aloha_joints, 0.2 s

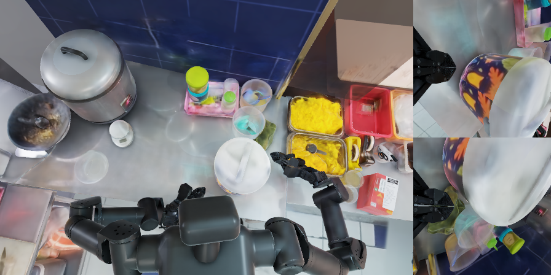R joints 25 -49 -10 -93 5 -22 39, 393 -351 161, 59 53 -61, 80 -30 52, 0. L joints -37 55 -104 -124 60 0 37, 235 4 103, 47 -58 -67, -62 -75 21, 0. Camera 67 3 1452, 31 -2 -95, -3 -100 1
[-0.649, 0.965, -1.816, -2.159, 1.042, 0.007, 0.641, 0.00, 0.429, -0.860, -0.172, -1.617, 0.094, -0.389, 0.686, 0.00]

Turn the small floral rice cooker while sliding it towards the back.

[-0.649, 0.965, -1.816, -2.159, 1.042, 0.007, 0.641, 0.00, 0.399, -0.978, -0.030, -1.470, 0.132, -0.581, 0.594, 0.00]
